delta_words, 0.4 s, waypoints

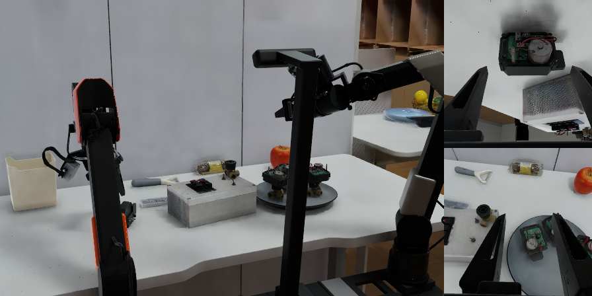R 155 277 1329, -49 34 80, 86 0 52, 44. L -252 459 1234, 33 94 -4, 13 0 99, 82. Camera 528, 0 26 96, 100 0 0

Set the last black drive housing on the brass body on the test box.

R right 0 open 1 L right 14 down 40 near 2 ccw 1 tipleft 1 open 1
